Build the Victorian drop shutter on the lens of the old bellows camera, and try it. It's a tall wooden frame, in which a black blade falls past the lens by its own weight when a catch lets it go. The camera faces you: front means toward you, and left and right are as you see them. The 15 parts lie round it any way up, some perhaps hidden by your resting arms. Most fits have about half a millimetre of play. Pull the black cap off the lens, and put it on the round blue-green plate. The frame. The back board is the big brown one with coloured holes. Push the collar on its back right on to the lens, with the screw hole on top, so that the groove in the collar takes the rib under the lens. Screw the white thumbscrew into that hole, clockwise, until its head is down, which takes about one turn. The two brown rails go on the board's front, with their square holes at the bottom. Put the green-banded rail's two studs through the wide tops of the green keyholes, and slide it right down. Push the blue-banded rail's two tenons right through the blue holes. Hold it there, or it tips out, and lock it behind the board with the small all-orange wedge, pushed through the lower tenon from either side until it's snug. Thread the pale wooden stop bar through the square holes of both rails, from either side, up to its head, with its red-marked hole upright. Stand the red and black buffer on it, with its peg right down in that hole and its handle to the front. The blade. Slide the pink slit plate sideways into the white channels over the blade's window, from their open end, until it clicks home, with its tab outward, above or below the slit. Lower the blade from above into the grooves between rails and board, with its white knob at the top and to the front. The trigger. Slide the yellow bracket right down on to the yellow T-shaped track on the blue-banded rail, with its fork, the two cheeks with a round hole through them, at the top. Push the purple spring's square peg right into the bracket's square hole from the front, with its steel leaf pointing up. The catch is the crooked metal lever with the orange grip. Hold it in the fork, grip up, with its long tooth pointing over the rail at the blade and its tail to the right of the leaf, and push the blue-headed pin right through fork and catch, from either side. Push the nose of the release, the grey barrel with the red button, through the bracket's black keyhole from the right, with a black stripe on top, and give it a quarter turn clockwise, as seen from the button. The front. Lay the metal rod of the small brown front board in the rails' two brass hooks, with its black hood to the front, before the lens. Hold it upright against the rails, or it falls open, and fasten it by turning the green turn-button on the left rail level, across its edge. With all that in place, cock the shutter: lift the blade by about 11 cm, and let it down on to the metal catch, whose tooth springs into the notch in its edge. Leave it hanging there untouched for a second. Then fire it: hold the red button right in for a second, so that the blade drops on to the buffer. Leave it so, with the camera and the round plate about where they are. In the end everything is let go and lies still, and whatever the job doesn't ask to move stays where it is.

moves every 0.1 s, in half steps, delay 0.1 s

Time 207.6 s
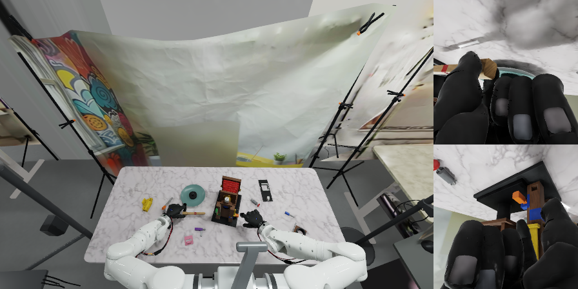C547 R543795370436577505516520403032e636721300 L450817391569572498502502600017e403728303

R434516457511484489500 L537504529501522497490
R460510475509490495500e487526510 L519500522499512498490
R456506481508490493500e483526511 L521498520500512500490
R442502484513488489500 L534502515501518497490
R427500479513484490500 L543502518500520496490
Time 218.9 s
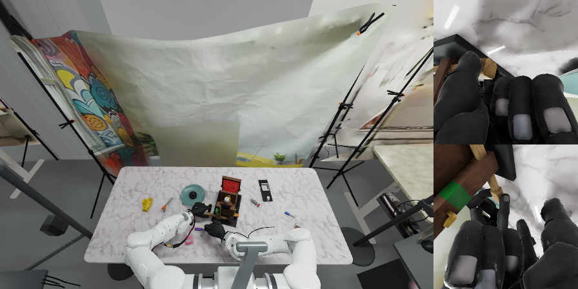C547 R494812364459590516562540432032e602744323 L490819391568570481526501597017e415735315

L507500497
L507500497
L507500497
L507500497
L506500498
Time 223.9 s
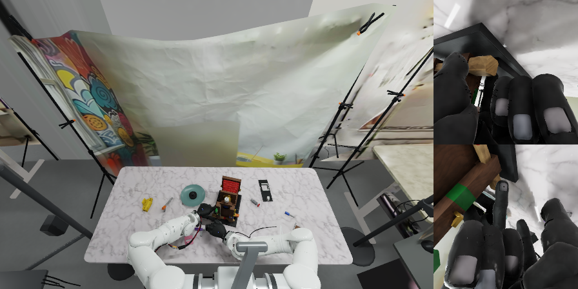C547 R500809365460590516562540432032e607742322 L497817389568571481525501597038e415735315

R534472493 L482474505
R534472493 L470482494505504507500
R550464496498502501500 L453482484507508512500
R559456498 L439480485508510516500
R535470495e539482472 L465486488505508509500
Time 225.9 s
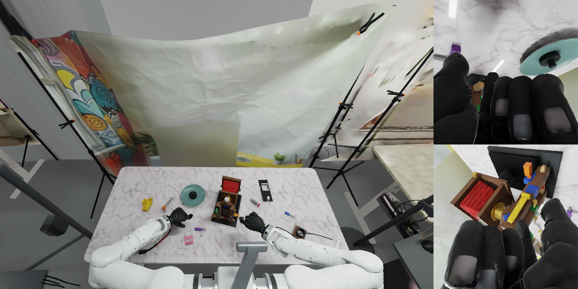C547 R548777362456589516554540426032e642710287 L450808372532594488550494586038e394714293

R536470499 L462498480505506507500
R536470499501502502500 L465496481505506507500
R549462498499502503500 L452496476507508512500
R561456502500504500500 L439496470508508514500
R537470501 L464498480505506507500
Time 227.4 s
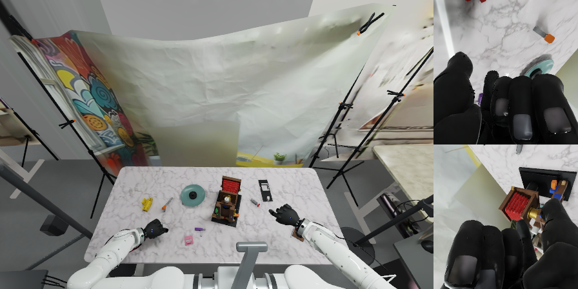C547 R582754361454587517547540422032e641691254 L414805356501600503568497573032e390705274

L450504476504506511500
L463502482503506507500
L473502485502504506500
L480510493501502504500
L488516496501502504500
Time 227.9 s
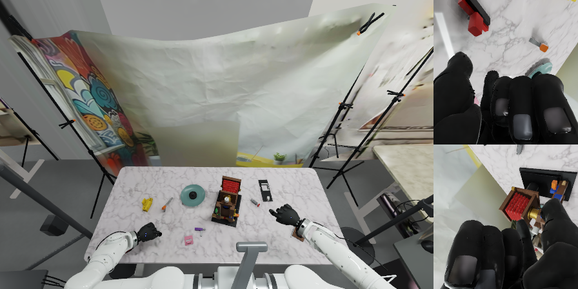C547 R582754361454587517547540422032e641691254 L404806353495600507571499571032e390704272

L493516498
L493514498
L491514499501502502500
L493514498
L495514498501502502500
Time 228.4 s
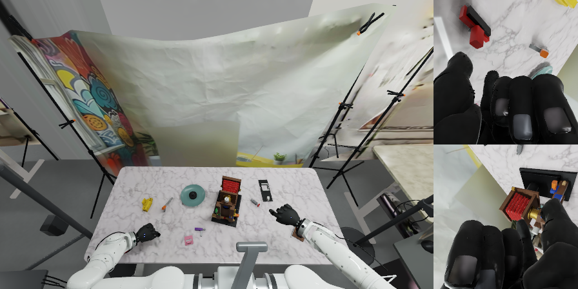C547 R582754361455587517547540421032e641691254 L402809353492599509572500570032e390705274

L497510497
L500506496
L503504497
L503502497
L503502497
L501502497
L501502497
L503502497
L503502497
L503502497
L503502497
L503502497
L503502497
L503502497
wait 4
L497518503
L496534506
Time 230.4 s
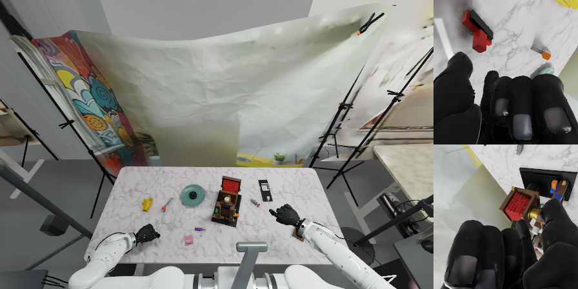C547 R582754361455587517547540422032e641691254 L402811354492599509572499569032e390707276

L493536505
L489526504
L488518507501498502500
L488514509
L490512508
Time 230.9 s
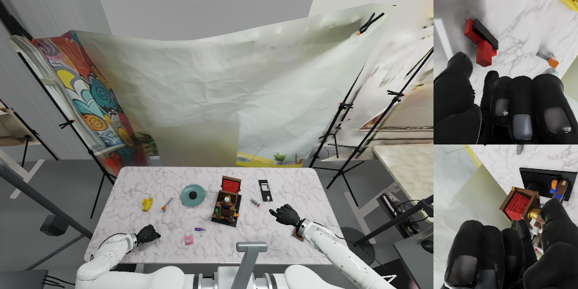C547 R582754361455587517547540422032e641691254 L400818355492599509572500569032e391710282

L490510508
L490510506
L490510506
L490508508
L493504505500498500469
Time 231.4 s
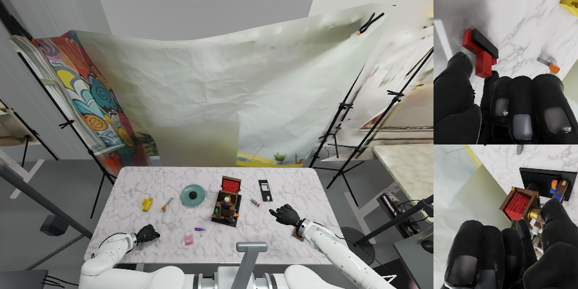C547 R582754361455587517547540422032e641691254 L399820357492599509572500569032e392712284

L496500501500498500469
L496500501501498502492
L496500501501500502492
L496500500498500501492
hold
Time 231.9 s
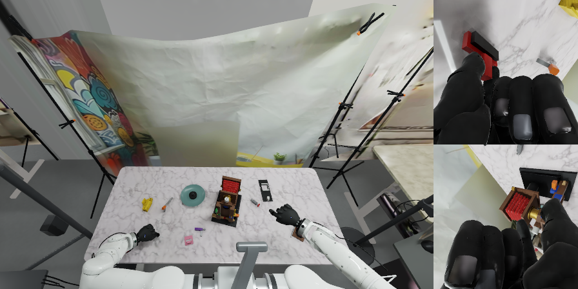C547 R582754361455587517547540422032e641691254 L399820357492599509572500570013e392712285

hold
hold
hold
R481524501507488495500 L498470501503502501492
R463546499513474490500 L498440501505504502492
R473540496507482495500 L499448509507502502492
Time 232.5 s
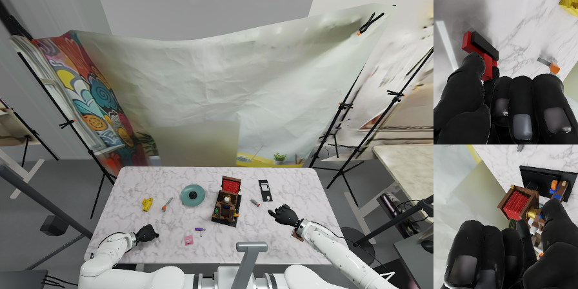C547 R578757361456588518556542429032e642693258 L398815356490599509573501568013e391711282

R480536499505486496500 L533472509513508501492
R472542500510480492500 L563482501516514502492
R471546498508480493500 L570484499516516502492
R474544499508480493500 L572486502518516502492
R474544499510480492500 L574490502519516504492
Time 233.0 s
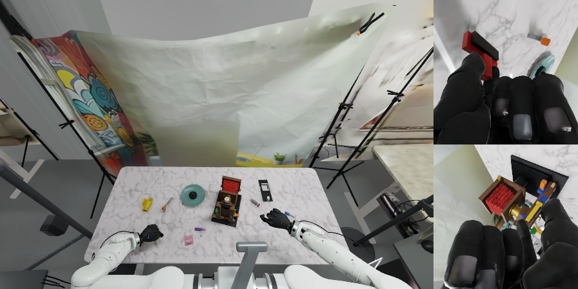C547 R571767361459589517570543443032e644698268 L410811357489597523580495560013e390707277

R472544500510480492500 L574496497517516504492
R471544498508480493500 L575498494514514503492
R471544498508480493500 L575498494516514502492
R471546498510480492500 L577498494516516502492
R471546498510478492500 L577500494513516501492
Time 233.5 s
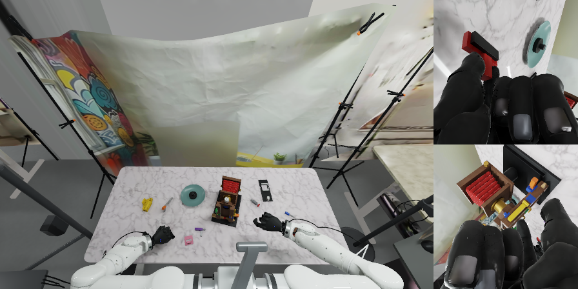C547 R563777361462591518582542461032e644705279 L428810356489592539588491546013e390708277

R471544498507478491500 L578498496513516501492
R472544500507480491500 L578498496516514502492
R471544498510480492500 L577498494516514502492
R471546498510480492500 L577500494514516503492
R471546498508480493500 L575500494514516503492
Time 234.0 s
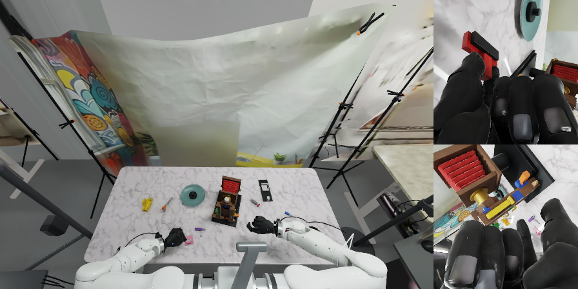C547 R555788360466592519591538482032e642713289 L447810355492585552594490532013e391710281

R471544498508478493500 L578498496515514501492
R473546497510478492500 L577500494515514501492
R472546500510480492500e482538526 L575500494514516503492
R471546498510480492500e480540527 L575500494514516503492
R470542501510480492500 L576498496514514503492
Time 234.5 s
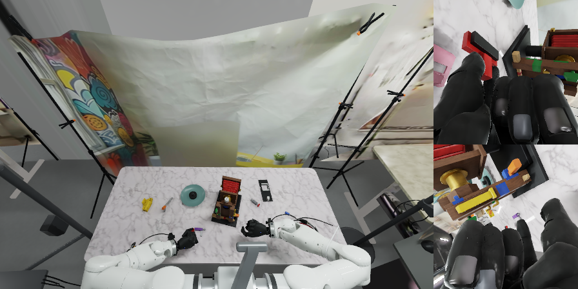C547 R547799360468592521595532504032e637721298 L466810354497576564598490517013e393715288

R470542501510480492500 L575500494514514503492
R471544498510478492500 L575500494514516503492
R471544498510478492500 L573500495513516501492e521520548
R472544500509480490500 L574500497515514501492e523520549
R472544500509480490500 L574498502517516504492
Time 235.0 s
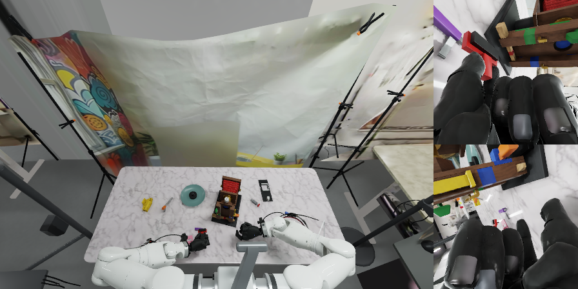C547 R538809360471593524594523525032e631728306 L485811354504567574600492502013e398721298

R472542500510478492500 L572500502515516505492
R471544498510478492500 L572500502514516503492
R485528499504488494500 L571500507516516502492
R497510499 L571500511519516504492
R503502501 L569502512517516504492
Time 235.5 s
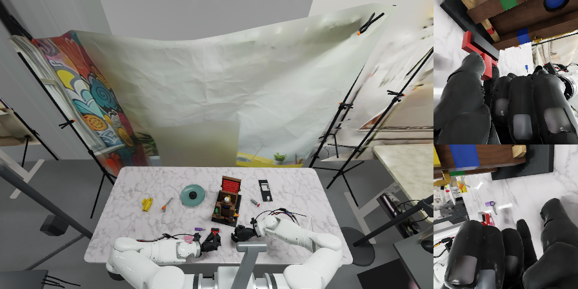C547 R533816360472593526591517538032e625732312 L504811355514555582599497486013e406727308

L548504531512512504492
L527502547510508503492
L514500553509506501492
L512498542506504500492
L510500531504504500492
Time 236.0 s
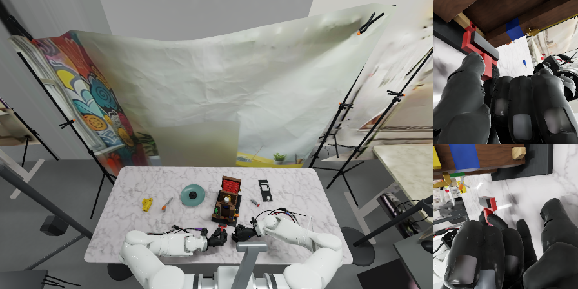C547 R533817360473593526591516538032e625732312 L511813363519549585597501477013e413731315

L508498525e515496518
L505498524
L504498520
L504500516
L506498515
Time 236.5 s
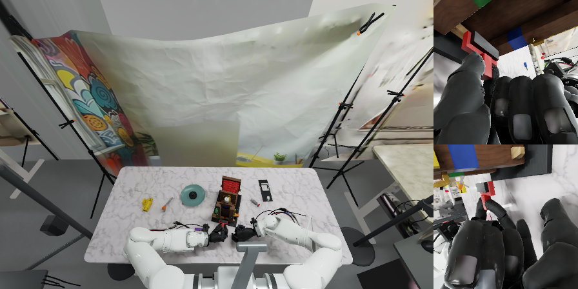C547 R533817360473593525591516538032e624732312 L513813368520548585597502476013e415731318

L507496517
L504496516
L502496512
L502496506
L503494503
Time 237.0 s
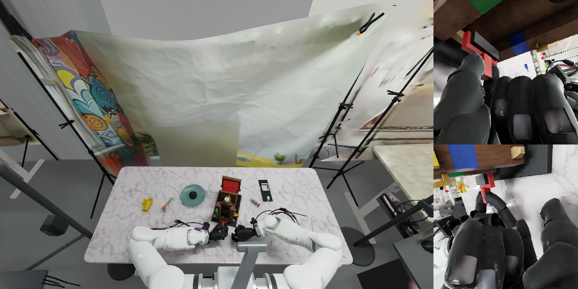C547 R533817360473593525591516538032e624732312 L513814370520548585597502476013e417731320

L503494501
L503494501
L503494503
L501496504
L501496504
L503496501
L503494501
L503496501
L503496501
L503496501
L503496501
L503496501
L503496501
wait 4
L501500513
L504502522
L503502525503502501492
L499502515
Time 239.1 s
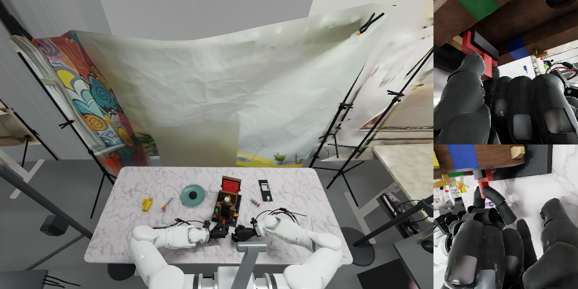C547 R533817360473593525591516538032e624732312 L514813374521548585597501475013e418731321

L499504513
L501504513
L503502514
L499502509
L500504506
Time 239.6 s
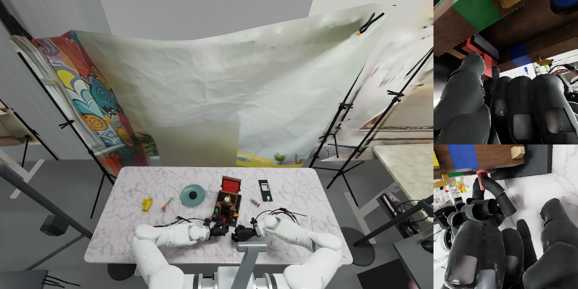C547 R533817360473593525591516538032e624732312 L515813376521547586597502475013e420732322

L500508506
L500508504
L498510501
L498508501
L496506500
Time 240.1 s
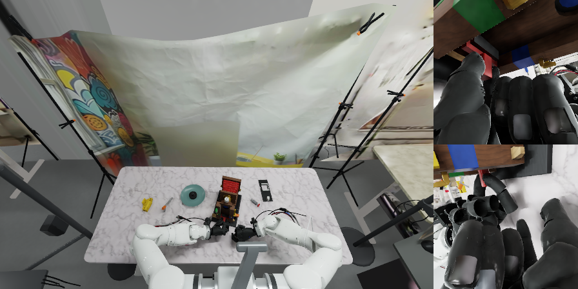C547 R533817360473593525591516538032e624732312 L515814377521547586597502475013e421732322

L496502500
L498502501
L498502501
L497504499
L497504499
L498502501
L498502501
L497502499
L497504499
L498504501
L496504501
L497502499
L497502499
L496502501
L496504501
L496504501
L496502500
L496502500
L497504499
L498504501
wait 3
L496504500
L496504500
L497504499
L497508499
L499508498
L499508498
L499508498
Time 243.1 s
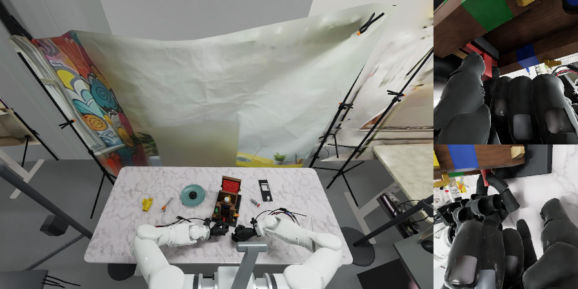C547 R533817360473593525591516538032e624732312 L515816377521547586597502475013e421733322

L499508498
L499508498
L499508498
L499508498
L499508498
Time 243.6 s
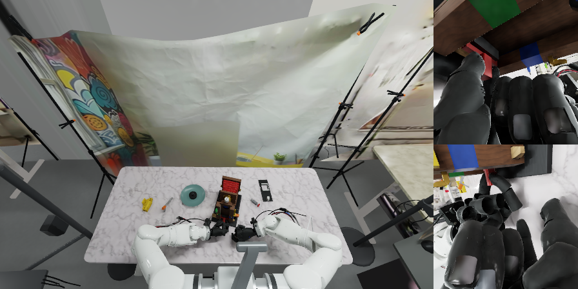C547 R533817360473593525591516538032e624732312 L515817377521547586597502475013e422734322

L499506498
L499506498
L497506499
L497504499
L497504499
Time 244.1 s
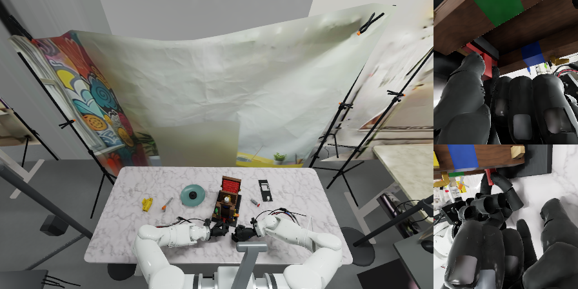C547 R533817360473593525591516538032e624732312 L515818377521547586597501475013e422734322

L499504498
L497504499
L497504499
L497504499
L497504499
L497504499501500502529
L497504499501500502529
L499504498501500502516
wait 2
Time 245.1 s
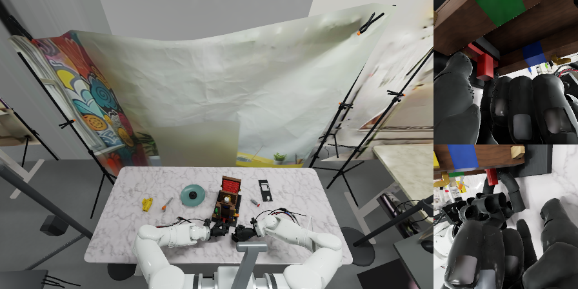C547 R533817360473593525591516538032e626731311 L515818377521546586597502475034e421734322

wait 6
R516476502505508513500 L493498471496500500500
R533452507510516526500 L485494444491498499500
R542446507512520530500 L473492442478494500500
R534442506513518529500 L469490454470490499500
R536442505513518529500 L462484470468490500500
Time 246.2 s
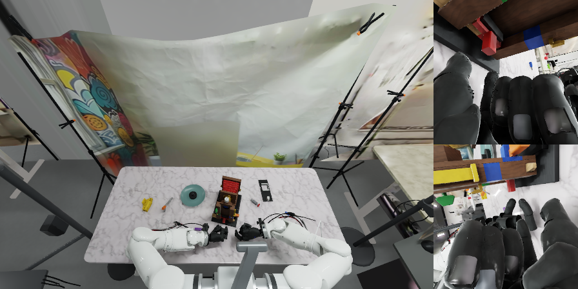C547 R540806361459583537590532529032e631729304 L510818367517559579598499480034e415731318

R537444507512520530500 L455486477466490500500
R537448507512518530500 L449484483468490500500
R535448508512518530500 L447484486468490500500
R537454512509520529500 L446484489468490500500
R536460514506520528500 L446484489468490500500
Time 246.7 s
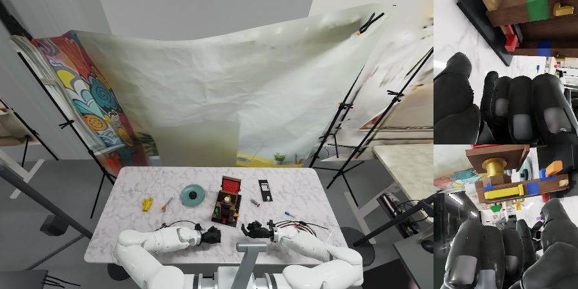C547 R549792364446564554582554518032e636727296 L497815360510581558599494490034e406723312

R531470514497520527500 L447484491468488500500
R528476513489520528500 L448484492470488499500
R524480512487520527500e501514476 L446482493470490499500
R525482514487520527500e500518477 L443484492468490500500e483470485
R524480517487520528500 L442484495468488500500e486472486
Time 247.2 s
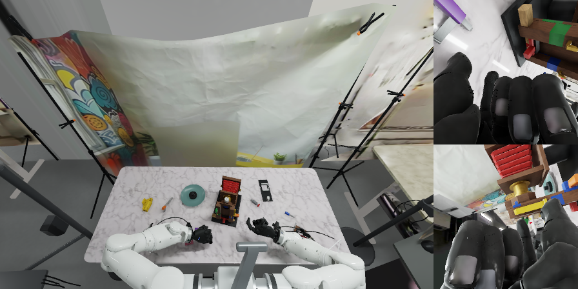C547 R556785368441555560567574498032e636729292 L483812356507595530600493502034e401717306

R522482517487520528500 L441488493468488500500
R520488518487520528500 L441488493468488500500
R519490521487518528500 L441488493468488500500
R519492522487518528500 L441490493468488500500
R522492524489520526500 L441492493468488502500
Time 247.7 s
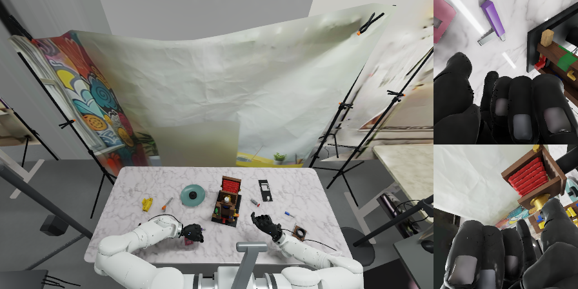C547 R562781374439546565543588478032e635734289 L469810352505600499599495514034e398712303

R520496524487520527500e490528480 L444494494468488502500
R518496525487520528500e488532479 L446496493468488500500
R520496529487522528500 L466516496477492500500
R520498529487520528500 L487538499485494499500
R520500535494522528500 L499528496491498499500
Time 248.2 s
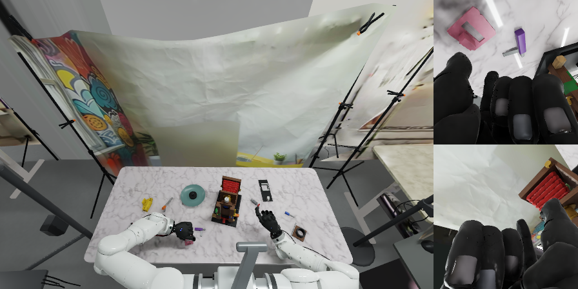C547 R567781381441539571514591462032e631741286 L460812350506597476597499522034e398712304

R523504538499526524500 L495510498
R527508543500528523500
R528510545500528523500e453558490
R530514549502530523500e443560492
R535516551500532523500
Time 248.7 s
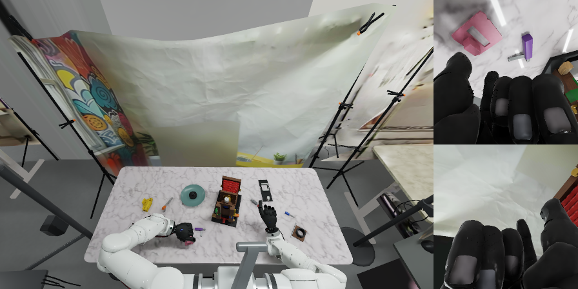C547 R573782392452526584483591462032e621753286 L459814350506597475597500522034e400714306

R532516550500530522500
R530516549502530523500
R531516548502530523500e420548510
R533518545502530521500e416542511
R537522541499532524500
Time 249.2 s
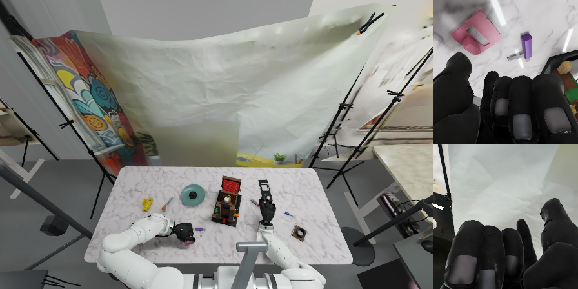C547 R579786404471517594455585471032e604764289 L459814350506597475597500523034e400714306

R535522540497530525500
R529516536490524525500
R527516530487518527500
R523514525486516529500e471508503
R519512522484516532500e471508503
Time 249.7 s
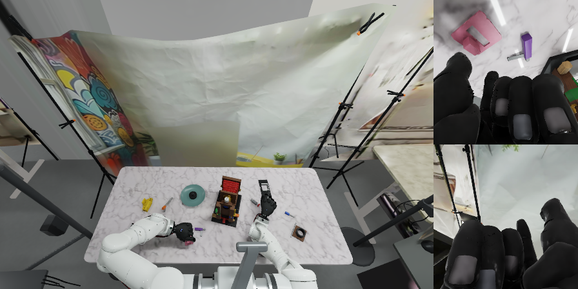C547 R585792413486521597431568475032e592768293 L459814350506597475597500523034e400714306

R524516518484518532500
R522516517486518529500
R518516514486516529500
R521520511486516531500
R522524502486516531500
